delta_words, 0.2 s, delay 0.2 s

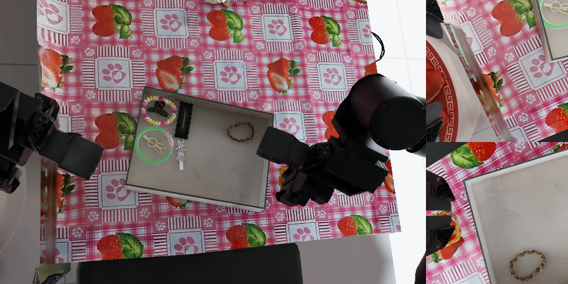R 343 789 103, 0 100 -1, 39 1 92, 7. L -136 754 147, 0 100 0, -38 0 -92, 82. Camera 858, 23 95 23, 97 -23 0

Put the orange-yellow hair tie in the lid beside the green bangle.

R left 39 away 3 ccw 18 close 7 L right 0 tipaway 0 close 1
